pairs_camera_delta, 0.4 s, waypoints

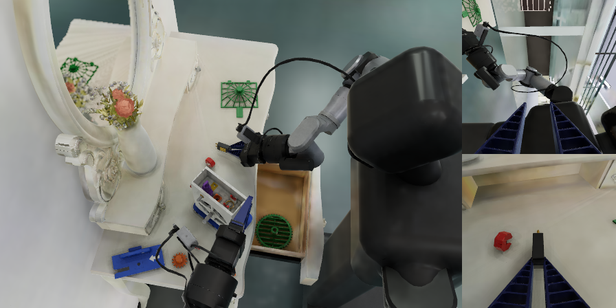R -4 -16 1264, -81 -3 58, 36 -82 45, 16. L 37 105 802, 35 -81 46, 0 -49 -87, 36. Camera 1124, 0 -49 -87

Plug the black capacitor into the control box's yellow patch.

R: position x=-10 y=-81 z=-60 rotation rx=-17.9 ry=+11.8 rz=+11.3 grip=-16 | L: position x=+0 y=+0 z=+0 rotation rx=+0.0 ry=+0.1 rz=+0.0 grip=-1
